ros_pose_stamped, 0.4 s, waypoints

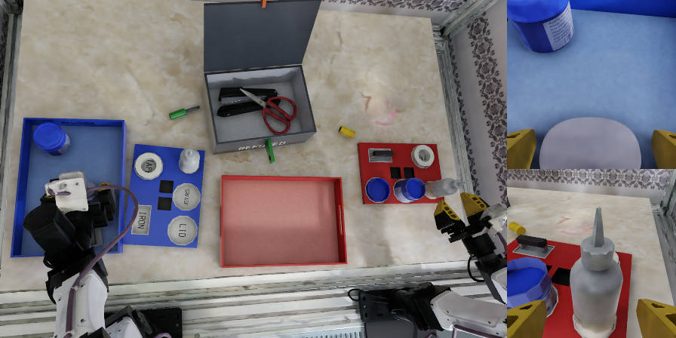R 235 -446 80, 95 24 -21, 25 -97 1, 59. L 289 410 31, 76 9 -64, 12 -99 1, 75. Camera 153 202 860, 20 -19 -96, -5 -98 19
right_pose: {position: {x: 0.2345, y: -0.4457, z: 0.0800}, orientation: {x: -0.770, y: -0.102, z: -0.625, w: 0.075}}
right_gripper: {position: 0.0595}
left_pose: {position: {x: 0.2894, y: 0.4095, z: 0.0313}, orientation: {x: -0.904, y: -0.055, z: -0.423, w: 0.023}}
left_gripper: {position: 0.0753}

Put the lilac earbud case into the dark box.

right_pose: {position: {x: 0.2345, y: -0.4456, z: 0.0799}, orientation: {x: -0.770, y: -0.102, z: -0.626, w: 0.075}}
right_gripper: {position: 0.0604}
left_pose: {position: {x: 0.2881, y: 0.4116, z: 0.0458}, orientation: {x: -0.901, y: -0.053, z: -0.429, w: 0.026}}
left_gripper: {position: 0.0758}
